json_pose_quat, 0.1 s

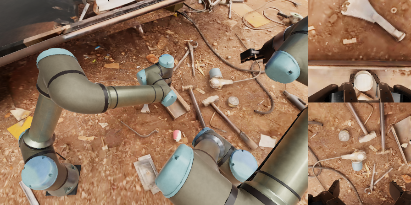R 369 -460 426, 46 0 -89, 2 100 1, 88. L 470 -121 27, 0 0 -100, 86 51 0, 34. Camera -126 -39 936, 52 -2 -86, -3 -100 0
{"right": {"position": [0.369, -0.460, 0.426], "rotation": [0.238, 0.013, 0.971, 0.003], "gripper": 0.088}, "left": {"position": [0.470, -0.121, 0.027], "rotation": [0.000, 0.497, 0.867, 0.001], "gripper": 0.034}}

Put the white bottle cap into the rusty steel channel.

{"left": {"position": [0.470, -0.121, 0.026], "rotation": [0.000, 0.497, 0.867, 0.002], "gripper": 0.047}}
